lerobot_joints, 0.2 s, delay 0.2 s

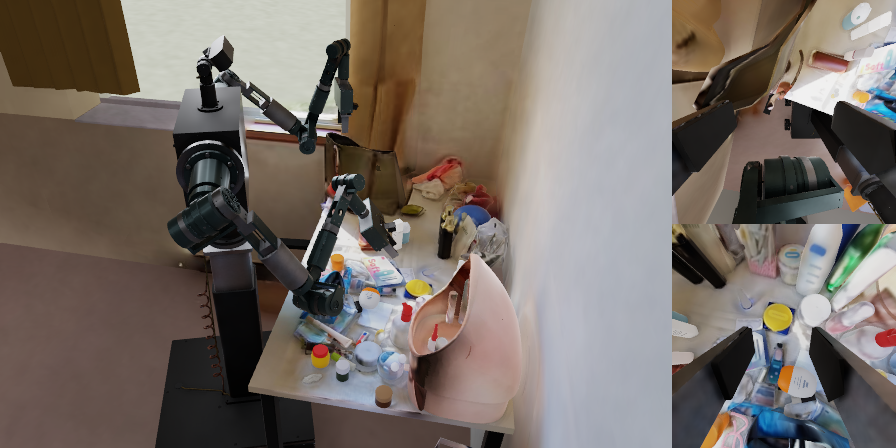R joints -57 87 46 -106 -2 105 50, 497 -127 197, 57 -5 -82, -11 -99 -1, 46. L joints -137 -88 102 -115 -32 158 -38, 423 404 378, -1 -2 -100, 1 -100 2, 80. Camera 149 -1369 1162, 11 82 -56, 99 -14 0
{"right_j1.pos": -57.4, "right_j2.pos": 86.9, "right_j3.pos": 45.7, "right_j4.pos": -106.4, "right_j5.pos": -2.0, "right_j6.pos": 104.5, "right_j7.pos": 49.6, "right_grip.pos": 57, "left_j1.pos": -136.8, "left_j2.pos": -88.4, "left_j3.pos": 102.4, "left_j4.pos": -114.9, "left_j5.pos": -32.1, "left_j6.pos": 157.9, "left_j7.pos": -38.2, "left_grip.pos": 100}

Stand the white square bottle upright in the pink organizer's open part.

{"right_j1.pos": -54.4, "right_j2.pos": 96.1, "right_j3.pos": 39.7, "right_j4.pos": -92.5, "right_j5.pos": -1.2, "right_j6.pos": 90.9, "right_j7.pos": 42.7, "right_grip.pos": 58, "left_j1.pos": -136.8, "left_j2.pos": -88.4, "left_j3.pos": 102.4, "left_j4.pos": -114.9, "left_j5.pos": -32.1, "left_j6.pos": 157.9, "left_j7.pos": -38.2, "left_grip.pos": 100}
